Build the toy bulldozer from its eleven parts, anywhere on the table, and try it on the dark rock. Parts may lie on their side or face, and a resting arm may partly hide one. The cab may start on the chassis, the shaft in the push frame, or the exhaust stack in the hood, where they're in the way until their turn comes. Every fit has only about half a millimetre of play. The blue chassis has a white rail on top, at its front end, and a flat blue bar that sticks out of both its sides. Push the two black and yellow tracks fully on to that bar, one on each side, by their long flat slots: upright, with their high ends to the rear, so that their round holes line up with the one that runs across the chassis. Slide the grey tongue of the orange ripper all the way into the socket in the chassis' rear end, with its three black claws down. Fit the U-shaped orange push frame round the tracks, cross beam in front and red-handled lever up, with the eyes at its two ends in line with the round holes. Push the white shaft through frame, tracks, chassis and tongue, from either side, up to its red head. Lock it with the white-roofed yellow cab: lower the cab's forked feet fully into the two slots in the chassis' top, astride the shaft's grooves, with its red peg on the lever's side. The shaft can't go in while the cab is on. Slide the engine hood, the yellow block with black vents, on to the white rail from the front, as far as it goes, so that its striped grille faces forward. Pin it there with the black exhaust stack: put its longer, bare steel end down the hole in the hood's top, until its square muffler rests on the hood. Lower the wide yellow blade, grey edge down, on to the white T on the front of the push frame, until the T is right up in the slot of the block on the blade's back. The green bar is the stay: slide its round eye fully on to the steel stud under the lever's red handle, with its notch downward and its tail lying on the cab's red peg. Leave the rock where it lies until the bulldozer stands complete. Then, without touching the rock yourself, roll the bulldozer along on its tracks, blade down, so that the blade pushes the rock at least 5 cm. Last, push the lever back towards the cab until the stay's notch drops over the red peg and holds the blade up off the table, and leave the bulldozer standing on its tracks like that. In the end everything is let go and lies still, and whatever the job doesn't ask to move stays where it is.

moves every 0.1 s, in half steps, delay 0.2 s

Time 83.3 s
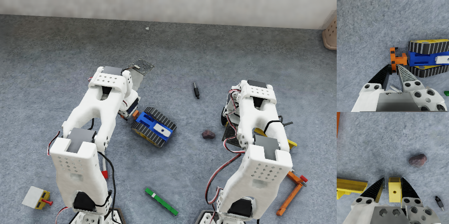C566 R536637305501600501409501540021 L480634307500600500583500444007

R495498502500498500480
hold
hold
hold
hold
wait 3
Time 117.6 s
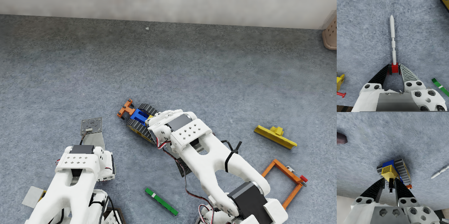C566 R493626299477590538413498451015 L471636275500600498598500518011

R504490504502500501500 L506432519504506500490
R510470498 L512452529516508499490
R512450490 L519468539530510497490
R530444506500514500500 L512486524520552501490
R547448526496528498500 L504494511507592508490
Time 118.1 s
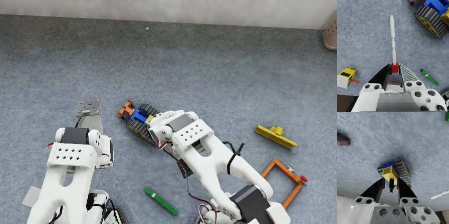C566 R494623296478591536413499451015 L473623280501600505599499511011

R561464535496536498500 L501500503504604511490
R567480532496538498500 L501502503504600511490
R572490525495540497500 L508500511513558505490
R571490523496538498500 L512498520524518497490
R572492516494538499505 L514500521528506494490
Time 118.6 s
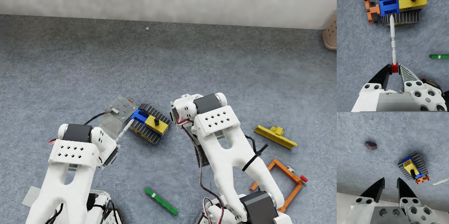C566 R509616302491593535403499477015 L474623282502599512577506437011

R572494512494538499505 L515502519528506494490
R573492506496540500500 L510502512515504496490
R573492501494540499500 L503502504
R573492497493540501500
R573494492496538500500
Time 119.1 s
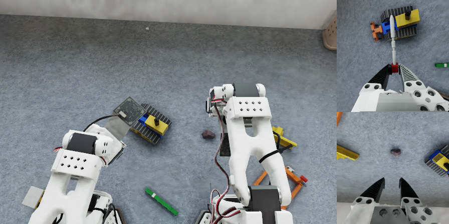C566 R527616304503596528400500510019 L476622286506596529574515435011

R543492495504568511500
R513492500510600521500
R502492501510608525500
R501492503511606523500
R501492503511606523500
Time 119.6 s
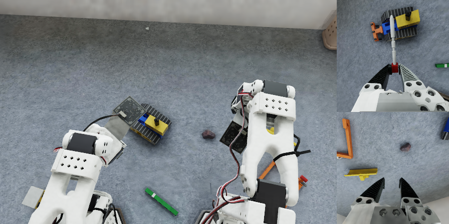C566 R537617303507597523431488571019 L477622286506595529574515435011

R500490504512606524500
R498490504511606523500
R498492504510606525500
R499492502510604525500
R497492501508604524500
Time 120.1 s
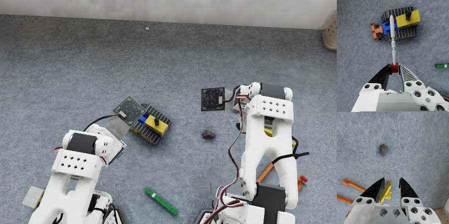C566 R537617303507598521527478594019 L477622286506596529575515435011

R497492501508604524500
R498492504508604524500
R500492504508606524500
R500494504508606524500
R527492496503574513500
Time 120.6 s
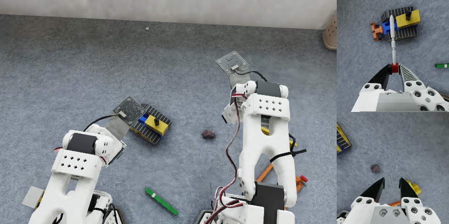C566 R537617302505598520596490526019 L477622286506596529575515435011

R555492485498544504500
R569492479497540501500
R564494476495538502500
R559492472495536502505
R558492469496536503505
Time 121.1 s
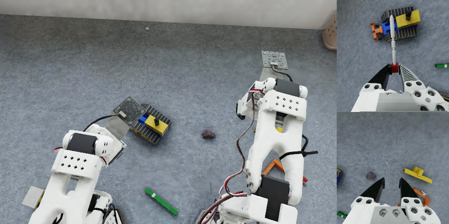C566 R547617298507599514598496479019 L477622286506595529575515435011

R556494465496538503505
R555494463496536503500
R552494459496536503500
R549494455496538503500
R544510453496536504500
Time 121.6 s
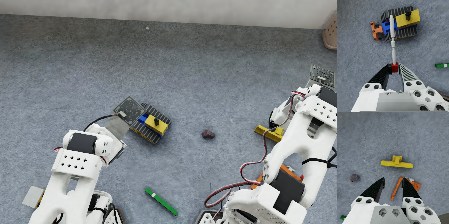C566 R560617288506600506587498450025 L477622286506595529575515435011

R538522456496532503500
R526518471499524502500
R514522485499514502500
R509526491499508502500
R507526490499508502500
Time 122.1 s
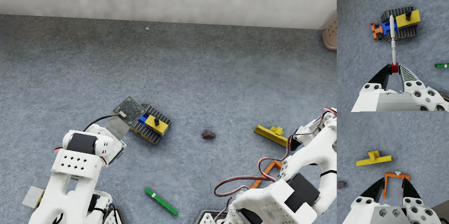C566 R567622280502600501575499433025 L477622286506595529575515435011

R508520493500506500500
R507516495
R507512495500506500500
R507510495500506500500
R507510495501506498500
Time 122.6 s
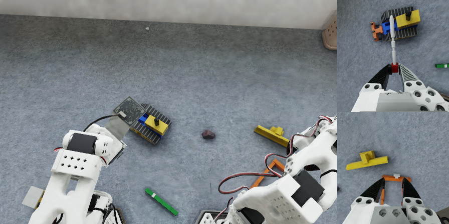C566 R568628279499600498573499432025 L477622286506595529575515435011

R507510495
R506506496
R505502498
R507500499
R505498498
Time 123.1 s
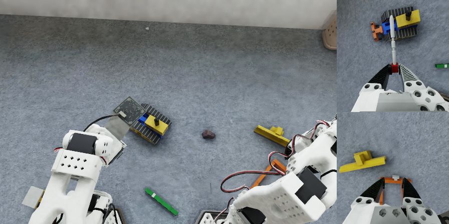C566 R568631278499600498572499431025 L477622286506595529575515435011

R507496499
R507494499
R507496499
R504496500
R504496500
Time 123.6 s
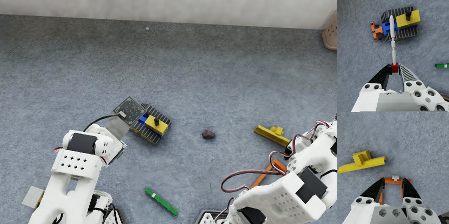C566 R568631278499600498572499430025 L477622286506595529575515435011

R504498502
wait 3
R497512496
R496520494499498502500
R495518493
R497516496
R497520496
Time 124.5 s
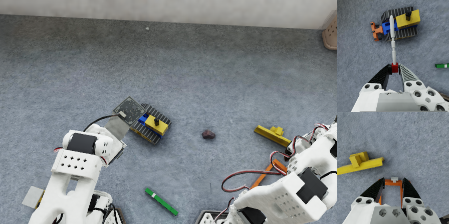C566 R569633278500600499571499430025 L477622286506595529575515435011

R496520496
R497514496
R496512498
R496514498
R497512496
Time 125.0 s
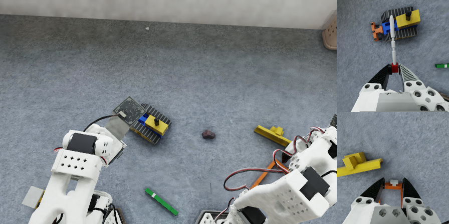C566 R569636278500600499571499430025 L477622286506595529575515435011

R497508496
R499504497499498502495
R500500496499498502495
R500500496499500502476
R500502496499500502479
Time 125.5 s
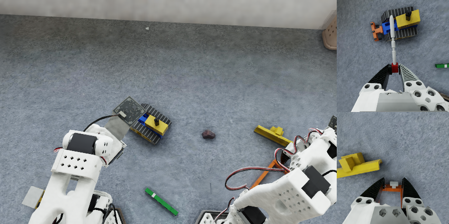C566 R569637277500600499572499430022 L477622286506595529575515435011

R499502497499500502486
R498502499499500502486
R498502499499500502486
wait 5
R502486501501498498490
R507472504
R496436512502494496490
